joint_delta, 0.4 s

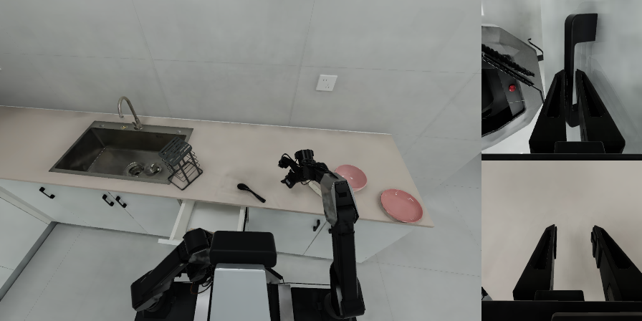R joints 13 135 -103 29 18 -35, 493 -185 66, 40 40 -82, 76 -65 5, 28. L joints -66 139 -12 -39 34 -151, 160 204 -124, 49 21 -85, 87 -8 48, 8. Camera -97 -12 903, 64 4 -76, 4 -100 -2

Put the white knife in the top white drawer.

R359488492545532474501 L500500500500500500492
